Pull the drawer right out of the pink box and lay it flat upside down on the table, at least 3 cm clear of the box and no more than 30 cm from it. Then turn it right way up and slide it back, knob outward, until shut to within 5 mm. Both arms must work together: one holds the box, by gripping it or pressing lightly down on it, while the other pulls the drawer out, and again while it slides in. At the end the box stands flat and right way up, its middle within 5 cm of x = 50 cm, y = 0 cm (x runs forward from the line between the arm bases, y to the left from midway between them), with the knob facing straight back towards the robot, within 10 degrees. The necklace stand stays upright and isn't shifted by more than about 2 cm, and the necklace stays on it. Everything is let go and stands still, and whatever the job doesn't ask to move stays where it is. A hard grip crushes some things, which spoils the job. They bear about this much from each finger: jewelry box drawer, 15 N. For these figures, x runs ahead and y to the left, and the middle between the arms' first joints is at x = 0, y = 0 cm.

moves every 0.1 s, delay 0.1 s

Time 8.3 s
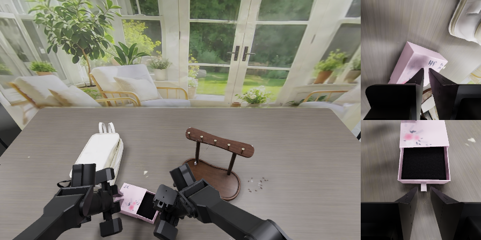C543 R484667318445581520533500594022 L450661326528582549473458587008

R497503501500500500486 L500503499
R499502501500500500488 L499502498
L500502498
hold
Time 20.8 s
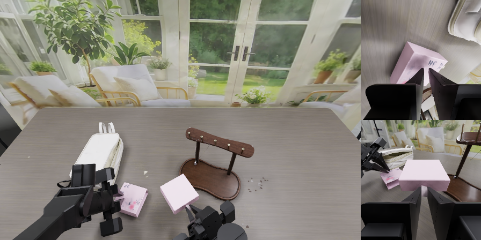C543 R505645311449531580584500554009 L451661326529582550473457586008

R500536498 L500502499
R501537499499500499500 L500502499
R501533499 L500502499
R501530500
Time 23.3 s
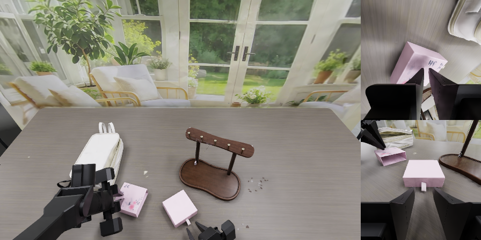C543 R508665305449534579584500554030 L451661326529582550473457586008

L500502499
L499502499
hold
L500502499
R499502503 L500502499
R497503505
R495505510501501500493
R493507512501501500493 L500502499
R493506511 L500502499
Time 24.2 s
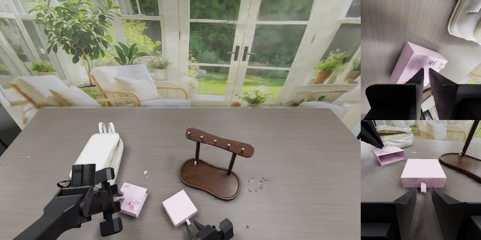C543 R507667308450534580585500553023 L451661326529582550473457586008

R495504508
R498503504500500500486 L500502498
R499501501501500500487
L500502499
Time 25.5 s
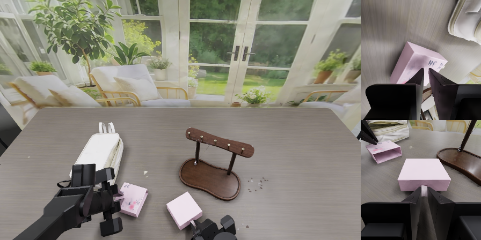C543 R509659308454543578586500551008 L451661326529582550473457586008

R539464477467509485500
R544466477461512484500
R543466481461514485500 L500502499
R541474486459515486500 L500502499
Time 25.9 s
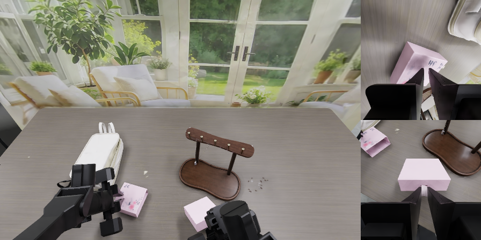C543 R524648300475581554592503538008 L451661326529582550473457586008

R539480490458516488500 L500502499
R535491496460516490500
R532499499461516491500 L500502499
R524507503469513494500
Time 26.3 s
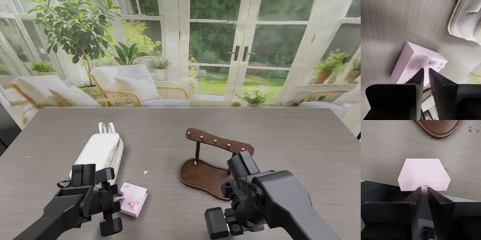C543 R539641296497600503599503515008 L451661326529582550473457586008

R518511504475510496500
R510511504485506498500 L500502499
R505507504492504499500
R501503501497501499500 L500502499
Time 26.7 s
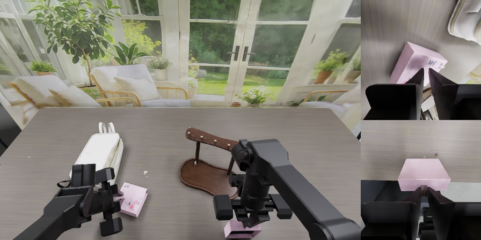C543 R545645298500596472600500502008 L451661326529582550473457586008

L500502499
L500502499
L500502499
hold
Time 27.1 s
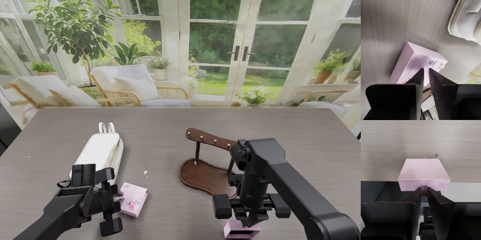C543 R545646298501596472600500502008 L451661326529582550473457586008

L500502499
L500502499
L500502499
L500502498
L500502499
hold
L500502499
R501502500499501500500 L500502499
R501504500498501499500 L500502499
R500505500 L500502499
R499505500498500499500 L500502499
R499503500498500499522 L500502499
R500501499499500500522 L500502499
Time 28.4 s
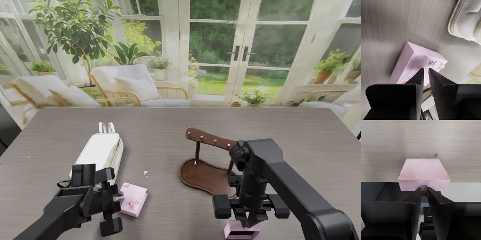C543 R545647298501595469600499501013 L451661326529582550473457586008

R500500500500500500512
L500502499
R500495501502500500500 L500502499
R500491501505500501500
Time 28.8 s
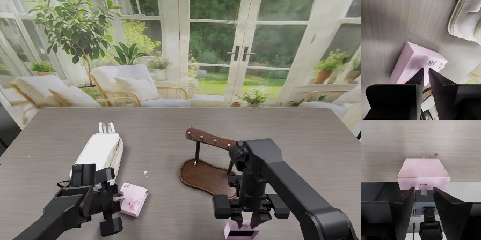C543 R545647298502595469600498501030 L451661326529582550473457586008

R499484502510493502500 L500502499
R500480502513487503500 L500502499
R500484502516471503500
R500490501518460502500 L500502499
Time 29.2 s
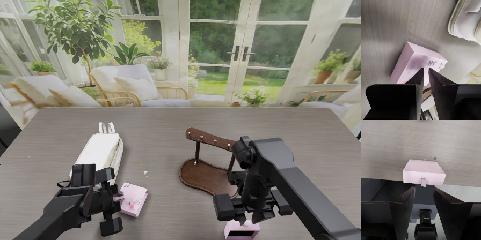C543 R545641299502599483599501514030 L451661326529582550473457586008

R500497500518451498500 L500502499
R500498499518448496500 L500502499
R501499499518447492500
R500499499518447489500 L500502499
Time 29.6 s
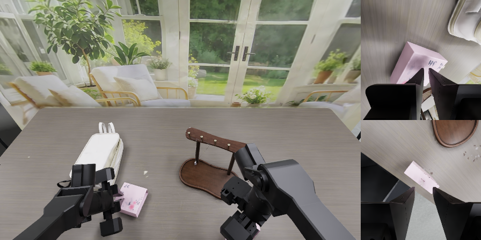C543 R545639299505599510568489572030 L451661326529582550473457586008

R500500499517448485500 L500502499
R501501499518450483500
R501502499518451479500
R500502499518452476500 L500502499
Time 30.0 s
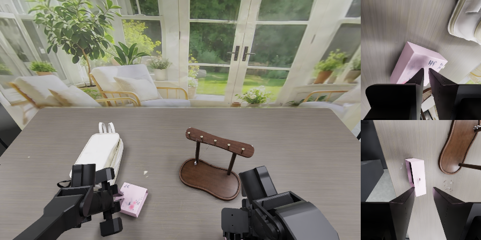C543 R545639299505592538500462592030 L451661326529582550473457586008

R500502499518454472500 L500502499
R500502499519456471500 L500502499
R500503499519459467500 L500502499
R500504499520461465500 L500502498
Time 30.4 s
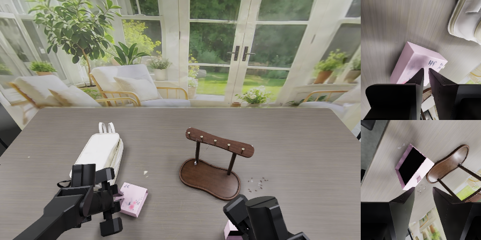C543 R544639299504577563432455558030 L451661326529582550473457586008

R500506499519465463500 L499502499
R501505499519469463500 L500502499
R500504499514478472500
R500503499510486481500 L500502499
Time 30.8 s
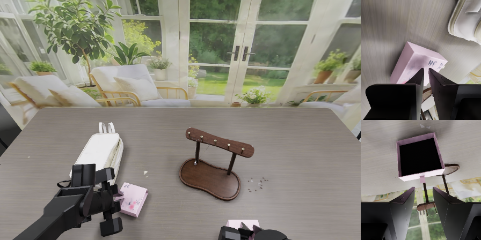C543 R544641298501558582401489509030 L451661326529582550473457586008

R499502499505493491500
R500502499501498497500 L500502499
L500502499
L500502499
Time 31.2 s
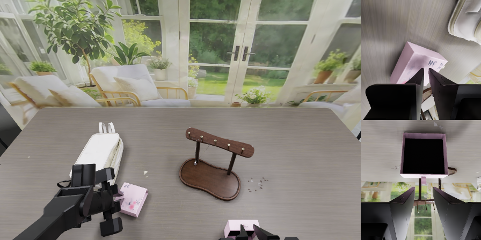C543 R543642298499552585400501499030 L451661326529582550473457586008

L500502499
L500502499
hold
L500502499
R500502502500500500496 L500502499
R500504504
R499509507500500500495 L500502499
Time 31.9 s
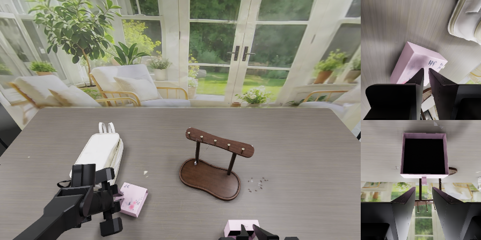C543 R544642298500552585400500499026 L451661326529582550473457586008

R499511509501501500500 L500502499
R499509508
R500506506 L500502499
R500504502500500500486
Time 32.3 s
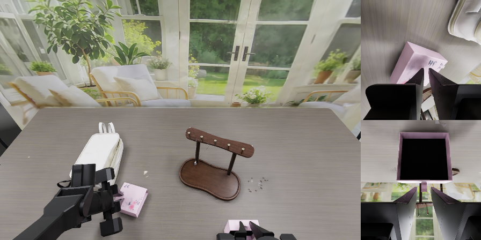C543 R544646301501551586400500501023 L451661326529582550473457586008

R500502500500500500487 L500502499
R499501500 L500502499
L500502499
L500502499
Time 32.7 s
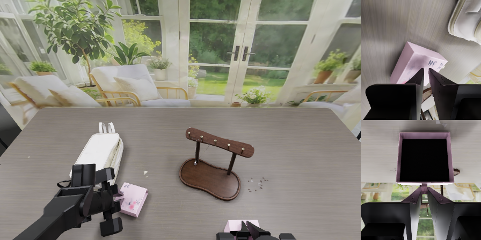C543 R544646301501551586400500501008 L451661326529582550473457586008

L500502499
R499496499499500502500 L500502499
R498491499498501504500 L500502499
R492481498494504513500
R486474496491506520500 L500502499
R479477496487511529500 L500502499
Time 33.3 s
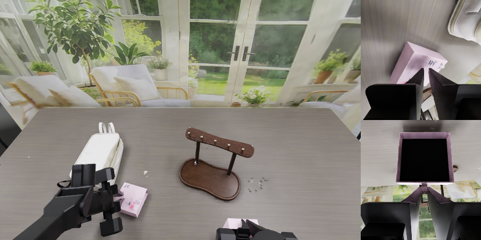C543 R542641301498556583401489505008 L451661326529582550473457586008

R474485496483513534500
R471497498480517536500 L499502499
R469504500479519535500 L500502499
R468512502477521531500 L500502499
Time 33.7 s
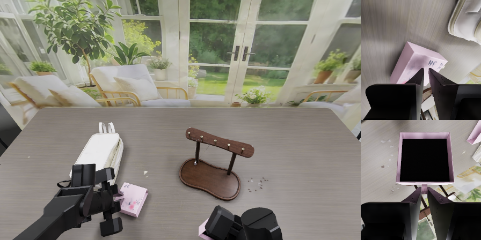C543 R531636300486570570418451532009 L451661326529582550473457586008

R468515505476523530500 L500502499
R468519507475525527500 L500502499
R467521509474526526500
R466522512473528523500 L500502499
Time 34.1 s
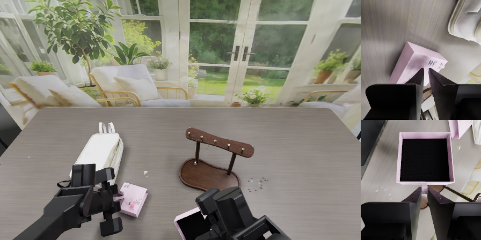C543 R519643303477582552458444571009 L451661326529582550473457586008

R465524513473529521500 L500502499
R465524515473530517500 L500502499
R465525516473530515500 L500502499
R467523517475527512500 L500502499
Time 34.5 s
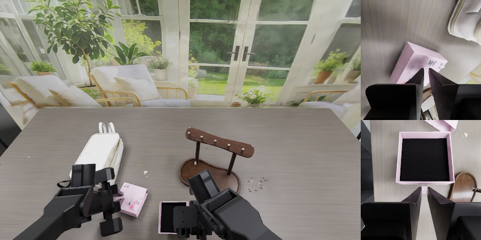C543 R506653308471591531507470595009 L451661326529582550473457586008

R470521516478524510500 L500502499
R476515512485516506500 L500502499
R481512509491511503500 L500502499
R488508505496505501500
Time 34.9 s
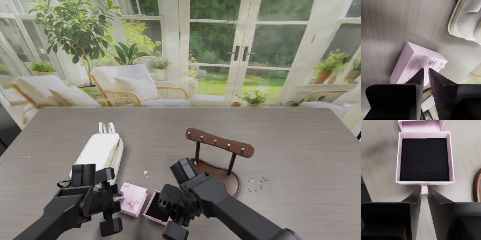C543 R496661314468593516538497593009 L451661326529582550473457586008

R493504503 L500502499
R497502501 L500502499
L500502499
L500502499
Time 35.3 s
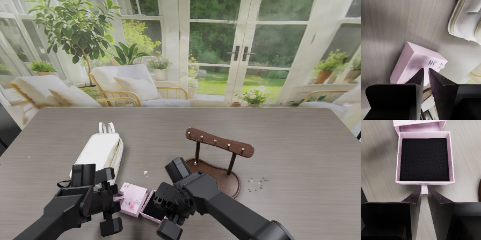C543 R493663314468594515540499592009 L451661326529582550473457586008

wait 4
L500502499
hold
hold
R499500500
R498501500
R495502501 L500502498
R494502501
R494502500 L500502499
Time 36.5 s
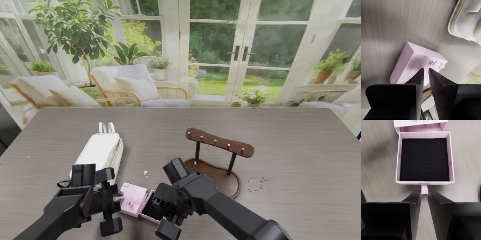C543 R492663315468594515540499592009 L451661326529582550473457586008

R495502500499500501500 L500502499
R497500500
R498498499 L500502498
R498498500501499502500
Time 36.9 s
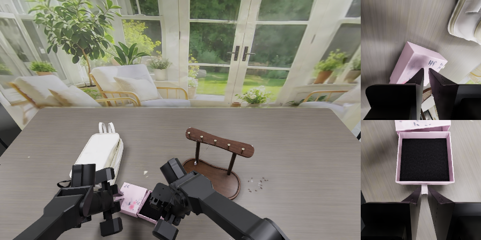C543 R490664315467593514540500592009 L451661326529582550473457586008

R497500500501498503500 L500502499
R496502502502497504500 L500502499
R495505503502496505500
R494506504502496506500
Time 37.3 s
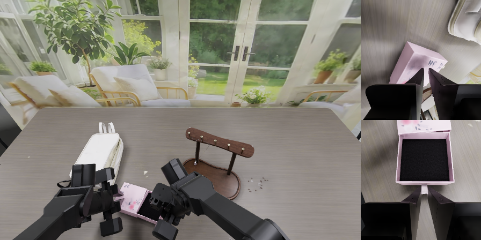C543 R489664315463592515538500593009 L451661326529582550473457586008

R493506505502496506500
R492505506502496505500
R491505508502496505500
R492504507501496504500
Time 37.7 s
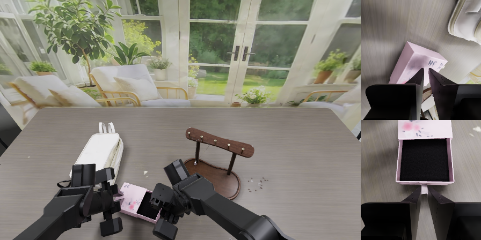C543 R485667318454588515532500595009 L451661326529582550473457586008

R493503505500497503500
R497501502
hold
hold
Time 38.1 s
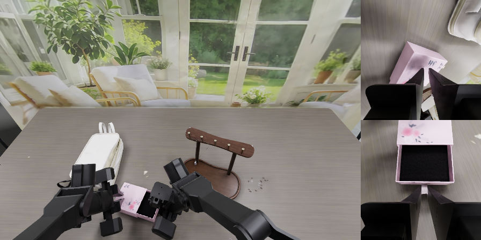C543 R483668319451586514529501596009 L451661326529582550473457586008

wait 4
L499502499
hold
R495500501 L500502499
R492500503 L500502499
R483499505
R478499507 L500502499
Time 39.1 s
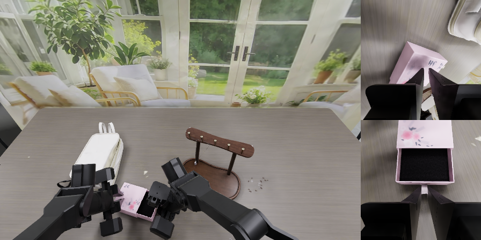C543 R481668320451586514529501596009 L451661326529582550473457586008

R476499508
R476500508 L501502499
R480499507 L500502499
R484500504 L500502499
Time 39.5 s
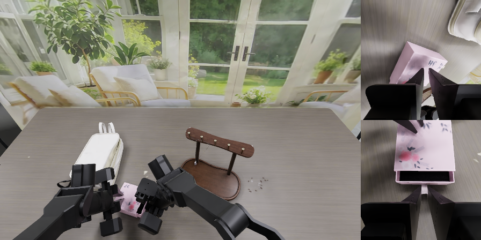C543 R471668323451586514529501596009 L451661326529582550473457586008

R491499503 L500502499
R495500502 L500502499
R498500502 L500502499
L500502499
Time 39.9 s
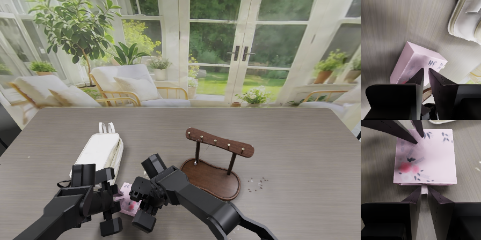C543 R468668324451586514529501596009 L451661326529582550473457586008

L500502499
hold
hold
L500502499
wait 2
L500498498
L500494496
L499485489501503503500
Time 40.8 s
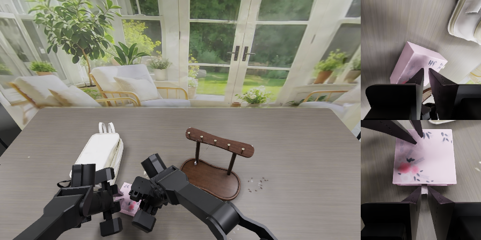C543 R468668324451586514529501596009 L450661326528582549473458587008

R501500501500502500500 L499476484504506506500
R501500503500508500500 L498468475509514514500
R503500506500514500500 L498464469513521520500
R503500509500521500500 L497460469515527526500
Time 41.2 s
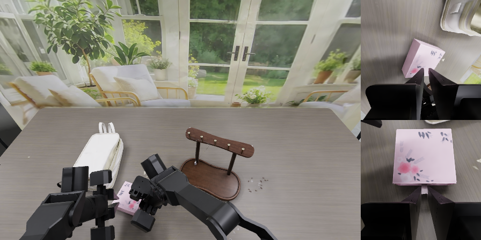C543 R469668325452586517535501594009 L450651318525582552491449585008

R503500511500525501500 L497458473516530530500
R503500513499527501500 L497456482516531532500
R503500513499527500500 L498456488515530532500
R503500514499527500500 L499456498514530533500
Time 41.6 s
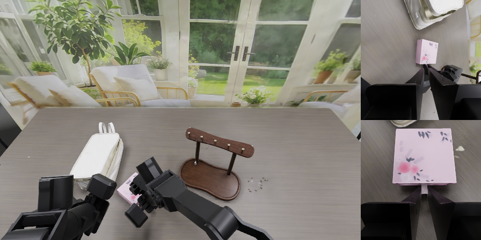C543 R470668329461586533565500576009 L449634308516578561546440565008

R503499515500527501500 L499456506514530534500
R507500517500528501500 L499456517513529535500
R511500517499527501500 L500455524513528535500
R515500518499527500500 L500458530511525533500
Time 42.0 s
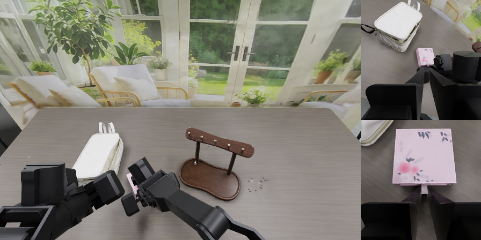C543 R472668335476586545588500547009 L448618312509571570589463526008

R517500519500527501500 L500462533510522530500
R517499520500527501500 L500473527507515521500
R516500520500526500500 L501482520505510514500
R514500519500523500500 L500492509502504506500
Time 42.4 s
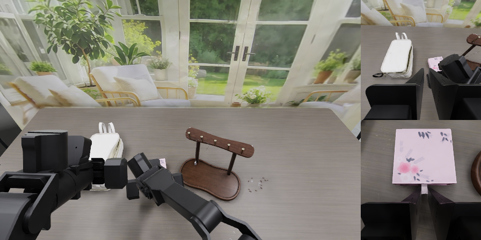C543 R478668342494586551599500512009 L448605323505564576600496497008

R513499517500521501500 L500497503501502502500
R510500512499515501500
R507500508499510500500
R503500504500504500500 L501498500
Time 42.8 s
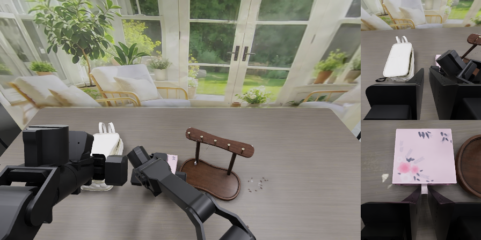C543 R483668348507586550599500486009 L448604325505564577600500494008

hold
hold
hold
hold
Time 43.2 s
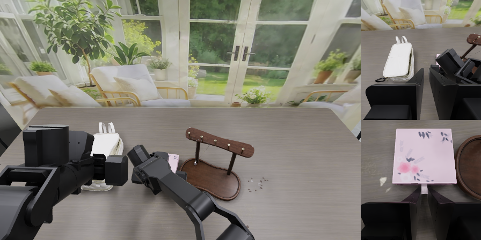C543 R483668349508586550599500484009 L448604325505564577600500494008

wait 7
R502500501
R504500502
R503499502
R503501501
R504501501
R504500502
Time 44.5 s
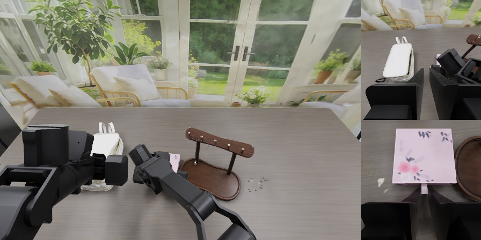C543 R484668349508586550599500484009 L448604325505563577600500494008

R504500502
R504500501
R504500501
R503500500
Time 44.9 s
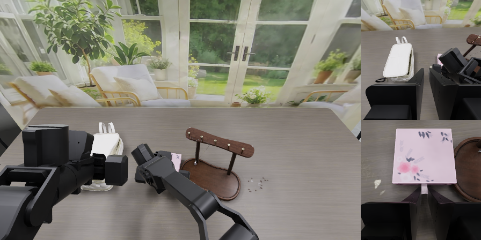C543 R486668349508586550599500484009 L448604325505563577600500494008

R503500500
R503500500
R503501499
R503500500
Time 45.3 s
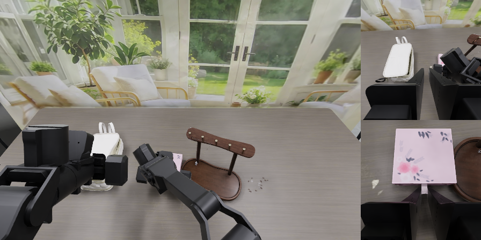C543 R487668349508586550599500484009 L448604325505564577600500494008

hold
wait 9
R501499500
R503500500
R504500499
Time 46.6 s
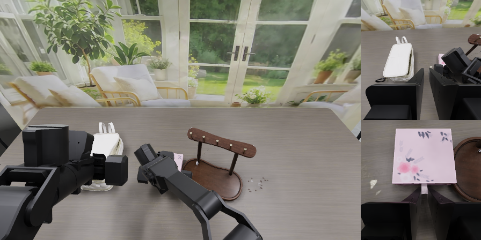C543 R488668349508586550599500484009 L448604325505564577600500494008

R504500499
R503500500
R503499501
R503500499
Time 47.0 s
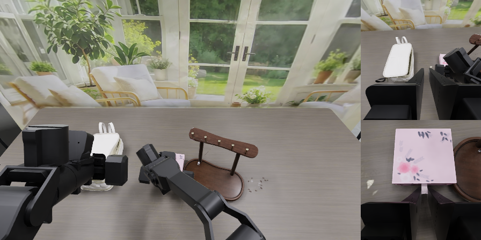C543 R490668349508586550599500484009 L448604325505564577600500494008

R502500499
hold
hold
hold
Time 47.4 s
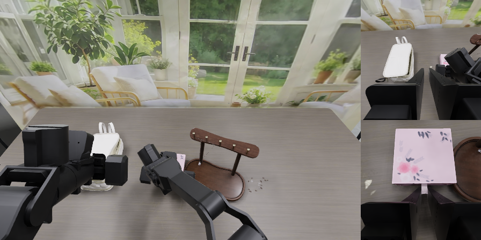C543 R490668349508586550599500484009 L448604325505564577600500494008

R499499500500500500522
R500500500500500500522
R500499501500500500511
hold
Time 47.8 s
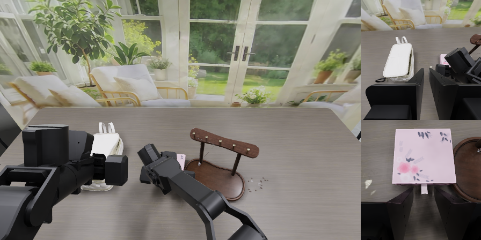C543 R490668349508586550599500484032 L448604325505564577600500494008

R500496498
R499494495
R502486488
R504481482501498500500
